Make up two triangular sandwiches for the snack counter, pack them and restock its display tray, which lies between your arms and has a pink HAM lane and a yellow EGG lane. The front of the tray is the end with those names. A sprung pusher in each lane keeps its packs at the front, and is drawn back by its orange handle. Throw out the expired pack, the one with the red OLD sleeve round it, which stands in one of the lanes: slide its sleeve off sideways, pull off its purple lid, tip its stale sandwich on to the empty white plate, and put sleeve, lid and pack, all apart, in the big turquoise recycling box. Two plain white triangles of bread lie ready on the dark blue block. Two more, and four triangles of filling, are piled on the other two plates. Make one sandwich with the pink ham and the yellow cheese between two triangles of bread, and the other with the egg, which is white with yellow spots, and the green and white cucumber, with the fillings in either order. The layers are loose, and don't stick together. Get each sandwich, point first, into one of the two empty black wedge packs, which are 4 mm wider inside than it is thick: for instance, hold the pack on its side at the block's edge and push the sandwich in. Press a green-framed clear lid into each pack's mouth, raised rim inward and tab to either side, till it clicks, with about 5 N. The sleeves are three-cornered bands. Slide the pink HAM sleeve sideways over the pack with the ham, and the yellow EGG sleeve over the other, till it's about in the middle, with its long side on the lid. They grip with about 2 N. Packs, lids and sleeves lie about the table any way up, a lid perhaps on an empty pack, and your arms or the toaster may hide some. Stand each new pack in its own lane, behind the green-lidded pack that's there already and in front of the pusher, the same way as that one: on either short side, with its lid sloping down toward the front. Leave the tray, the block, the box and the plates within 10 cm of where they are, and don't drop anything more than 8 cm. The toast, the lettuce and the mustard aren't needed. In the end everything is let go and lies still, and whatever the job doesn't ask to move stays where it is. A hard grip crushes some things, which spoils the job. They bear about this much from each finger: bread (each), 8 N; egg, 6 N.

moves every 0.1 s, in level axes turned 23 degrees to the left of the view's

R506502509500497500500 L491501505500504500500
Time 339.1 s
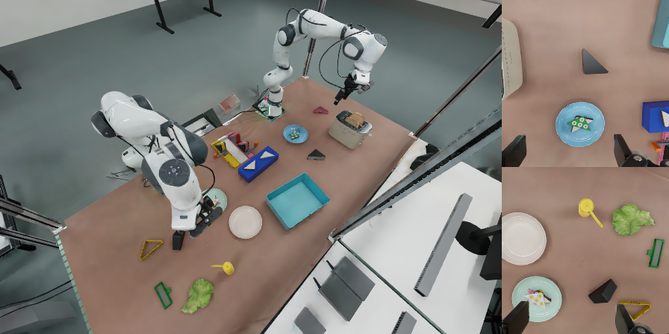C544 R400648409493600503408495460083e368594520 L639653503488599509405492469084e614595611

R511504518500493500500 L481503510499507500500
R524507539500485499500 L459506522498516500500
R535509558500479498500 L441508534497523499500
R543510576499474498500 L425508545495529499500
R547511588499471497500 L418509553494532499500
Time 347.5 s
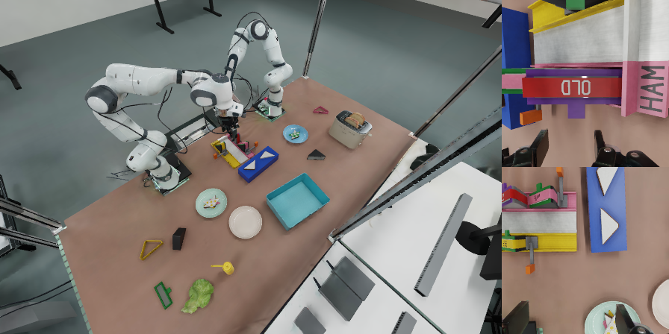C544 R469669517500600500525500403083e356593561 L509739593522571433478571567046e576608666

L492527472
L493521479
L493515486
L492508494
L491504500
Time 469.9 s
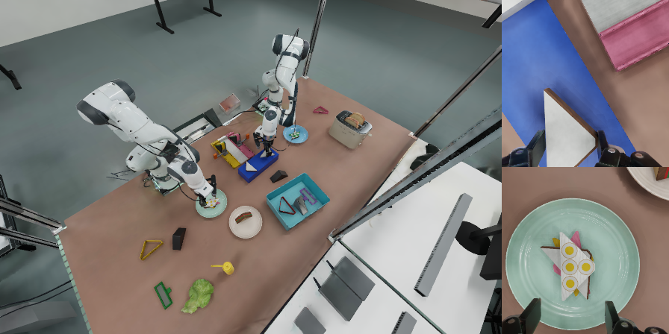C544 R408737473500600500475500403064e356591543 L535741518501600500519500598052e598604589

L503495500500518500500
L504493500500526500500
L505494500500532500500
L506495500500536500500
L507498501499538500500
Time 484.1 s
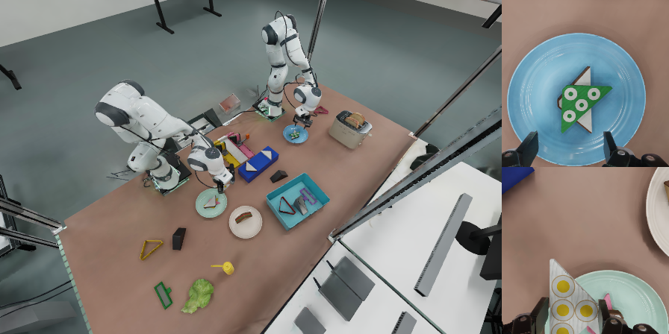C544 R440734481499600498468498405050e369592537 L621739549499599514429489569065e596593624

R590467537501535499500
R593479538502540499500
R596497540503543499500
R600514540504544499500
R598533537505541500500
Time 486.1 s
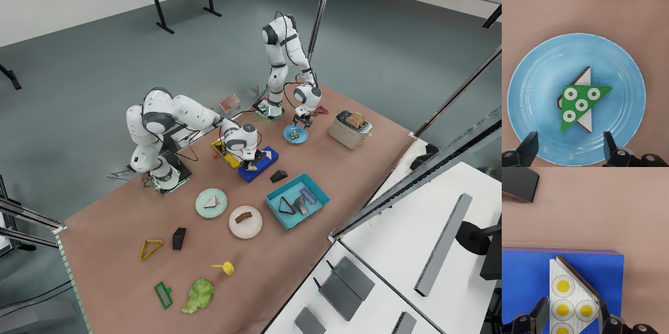C544 R494737503500600500406499466050e399603526 L621739549499599514429489569065e596593624

R498496500
R498496501
R497497501
R497497501
R497497501
R497497501
R497497501
R497497501
R497498502
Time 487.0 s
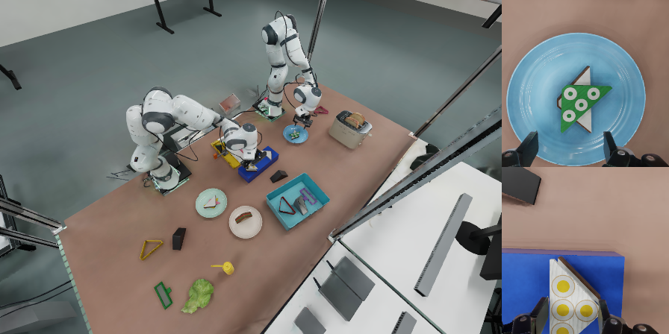C544 R495737503500600499406500466050e399602526 L621740550499599514429489569065e596593624

R496499502
R496500502
R496501502
R497500502
R498500501
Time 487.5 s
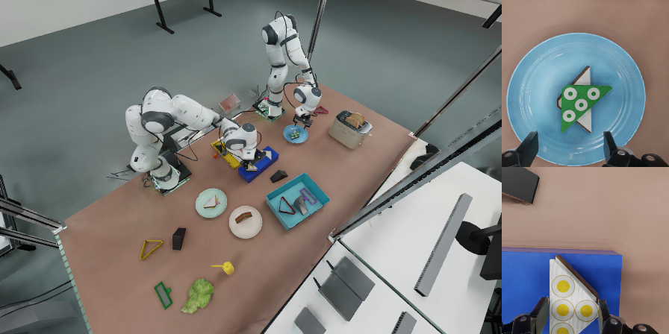C544 R494737503500600499406500466050e399602526 L621740550499599514429489569065e596593624

hold
hold
hold
hold
R500503501
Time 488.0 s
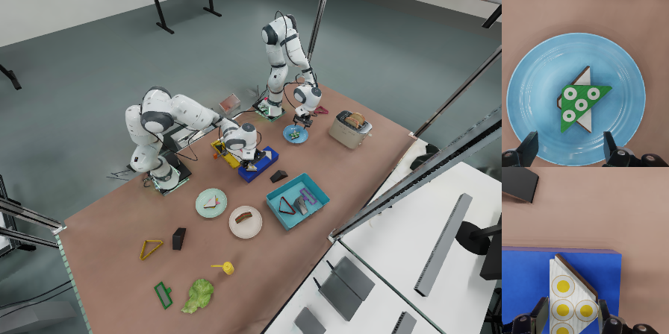C544 R493736503500600500406500466050e398602526 L621740550499599514429489569065e596593624

R500506501
R499511501
R500516501501499500500
R501517500
R503517499
R505515498
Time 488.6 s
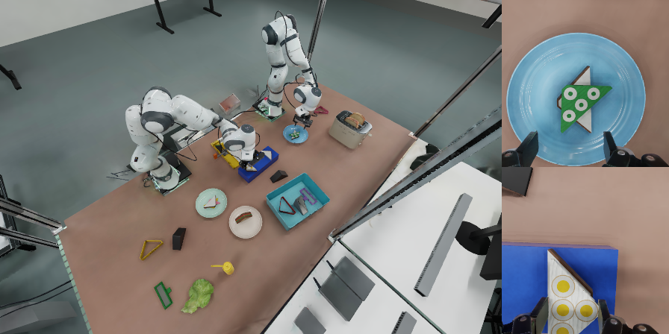C544 R491739504499600500406499465050e398602526 L621740550499599514429489569065e596593624

R506514498
R507512497
R507511497
R507510497
R507510497
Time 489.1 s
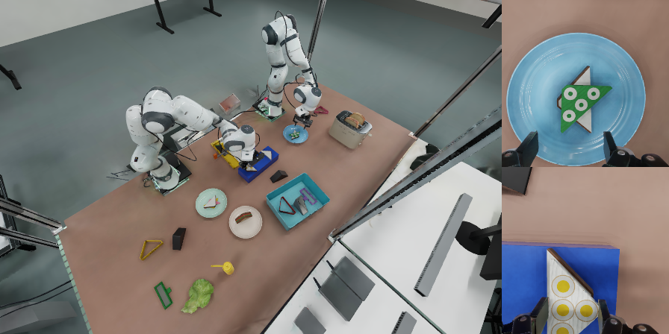C544 R492740504499600501406499465050e399602526 L621740550499599514429489569065e596593624

R506509497
R505507497
R505503496
R505499497
R504499497
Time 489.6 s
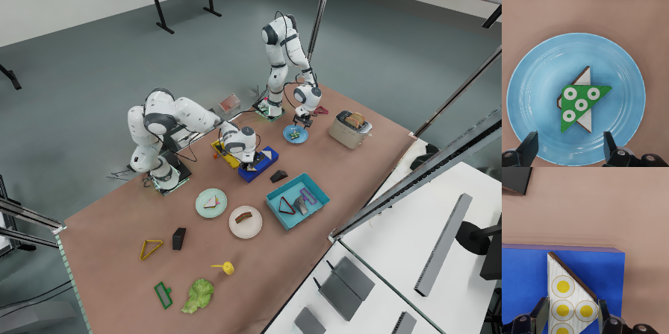C544 R493742504500600501406501465050e401604525 L621740550499599514429489569065e596593624

R502499498
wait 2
R498499500
R498499500
R498499500
R498499500
R498499500
R498499500
R498499500
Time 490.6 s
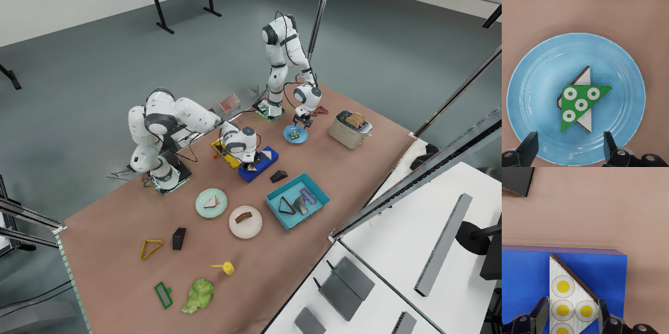C544 R493742503500600501406500465050e401604524 L621740550499599514429489569065e596593624

hold
hold
R499499500500501501514 L498503499499505500500
R499499500500501500514 L497506498498511500500
R500497500500501500514 L495513497496524501500
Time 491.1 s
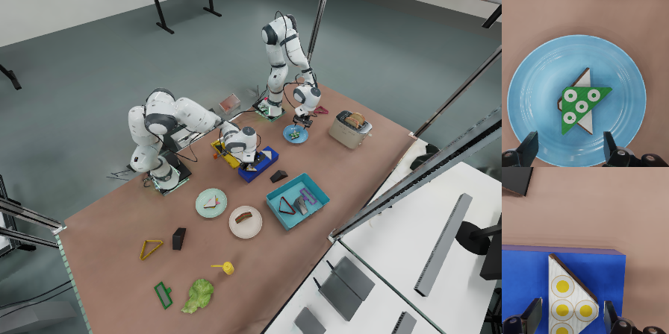C544 R493742503499600501406500465063e401604524 L621740549500599513432490572065e596593624

R500496500 L494519497495535502500
R499485500 L492526497494543503500
R498476499500500500500 L489531496494548504500
R484468494500494500500 L487533496495547505500
R471465490500488499500 L486533495496545505500
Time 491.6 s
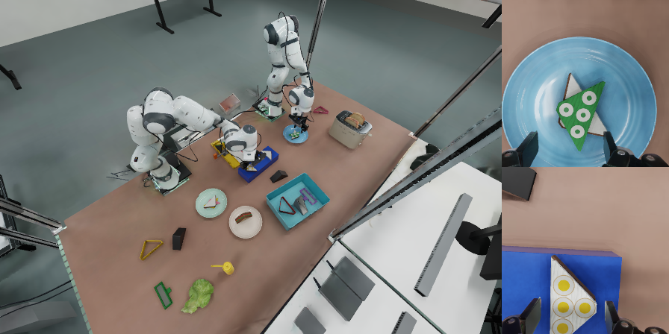C544 R493738502498600500407498462064e398602525 L619746547504600502477499597065e599593621

R447474482501478499500 L488527496498534505500
R425486478502470499500 L490522496499525504500
R409497476503465499500 L493515497500515504500
R402503476503463498500 L495511497500509503500
R405505476502461496500 L496508498501506502500
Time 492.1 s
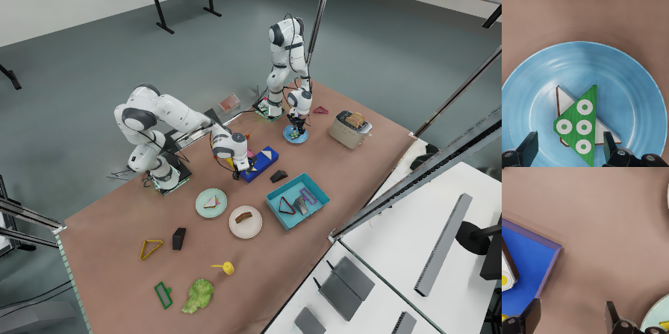C544 R467735489495600500431497427064e385596529 L617751547503600499501501600065e604593616

R409505477501459495500 L497507499501504502500
R416504478501457495500 L497507499501503502500
R422503480501455495500 L497507499501503502500
R427502481501454495500 L497506499501503502500
R430502481502453495500 L498505498
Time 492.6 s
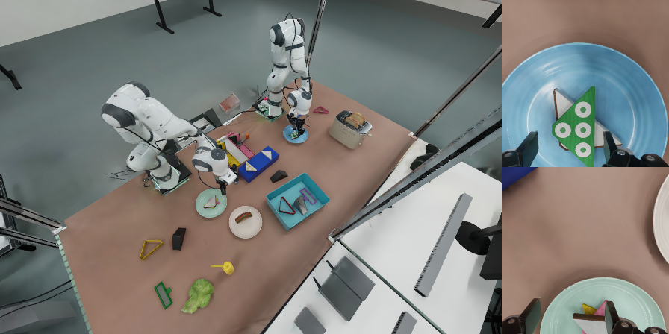C544 R437738478495600501485500401064e372592533 L616752547502600500504500600065e605594614

R432503480502453495500 L499503498
R433503480501452495500 L500501496
R441503482500458494500 L501499496
R448502485499463495500 L501498497
R464500491498474496500 L502499499
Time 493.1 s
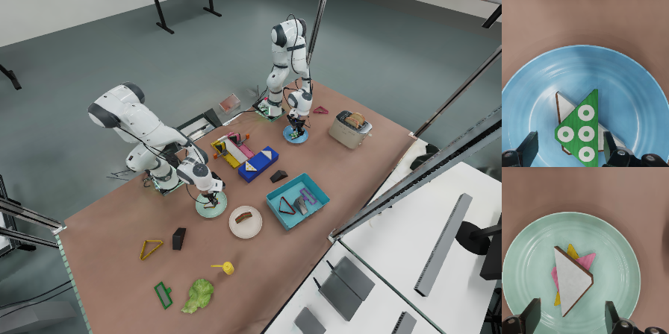C544 R414740469496600503539505408064e365591535 L615753546501600500505500600065e607594613

R478498496498483497500 L502499501
R490497500497491497500 L502499502
R495497502497495497500 L501499502
R496497502497498497500 L501499502
R497497503497499497500 L501499502
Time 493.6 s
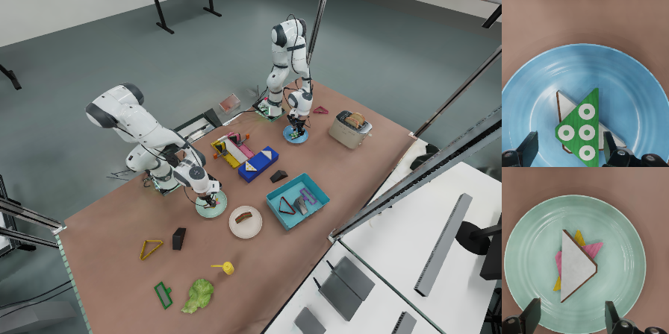C544 R411740468496600503549505413064e363591535 L616753546501600500505500600065e607594613

R497497502497499497500
R497497502497499496500
R497497503498499497500
R496497502
R498497501
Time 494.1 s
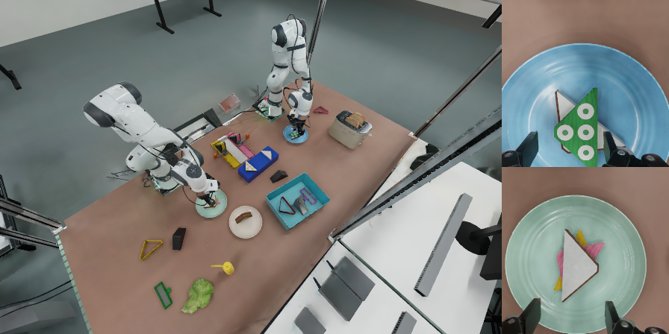C544 R410740469499600501550502413064e362591537 L616753546501600500505500600065e607594613

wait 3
R501502499
R501502499
R501502499
R501502499
R501502499
R501502499
R501502499
R501502499
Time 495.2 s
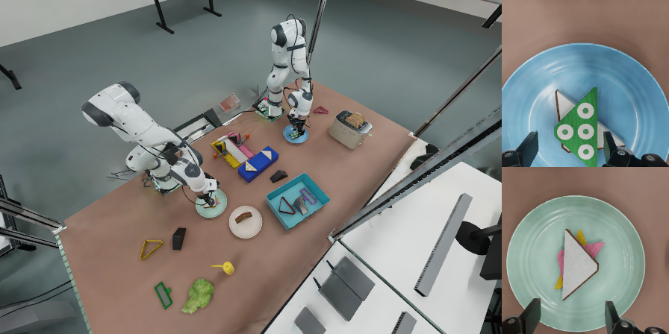C544 R410739469499600500550501413064e361591538 L616753546501600500505500600065e606594613

R501502499
R501502499
R501502499
R501501499
R502500498
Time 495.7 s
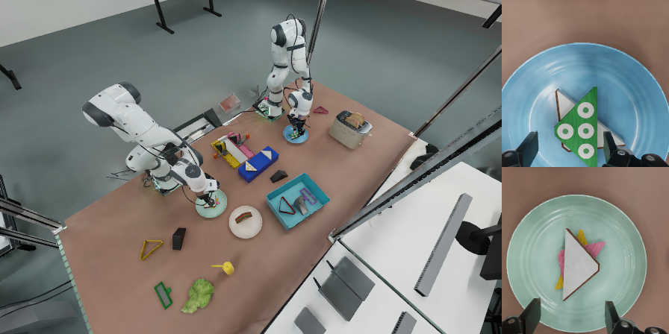C544 R410740469499600501550501413064e361591537 L616752546501600500505500600065e606594613

R502500499
hold
hold
hold
hold
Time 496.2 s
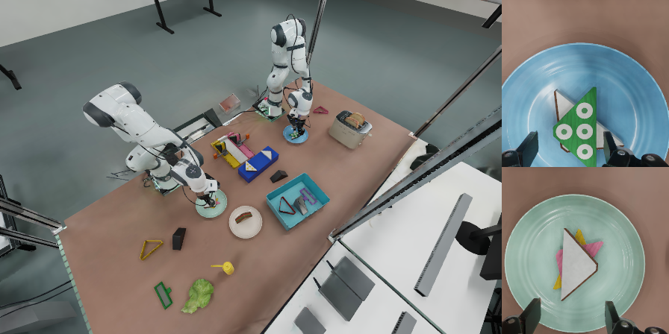C544 R410740469499600501550501413064e361591537 L616753547501600500505500600065e606594613

L499503499
L499506499
L500511499
L500515499
L498515498
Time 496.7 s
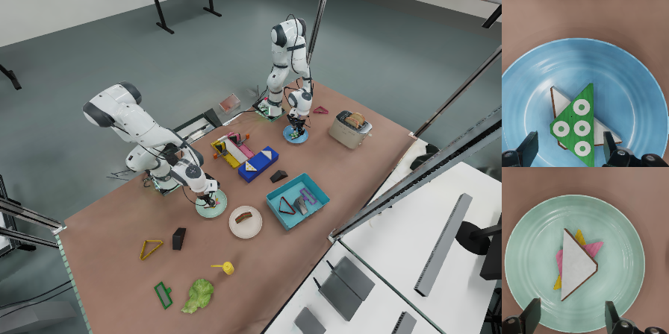C544 R410740469499600501550501413064e361591537 L617753547503600501506499600065e607594613

L495516497499498502500
L493514496499498503500
L493512495499498503500
L494511495499499503500
L494511495499499503500
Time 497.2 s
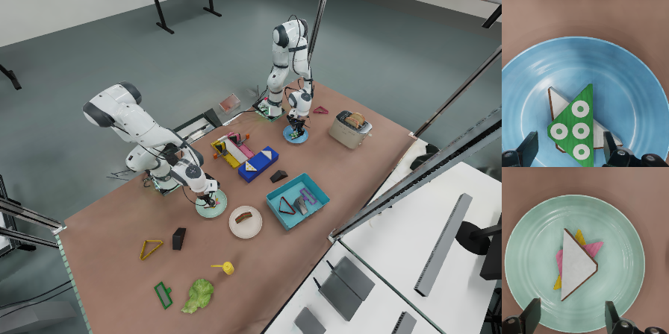C544 R410740469499600501550501413064e361591537 L617755547503600500506500600065e609594611

L495511496500499503500
L495512496500498503500
L495512496500498503500
L495512495499498503500
L494511494499498503500
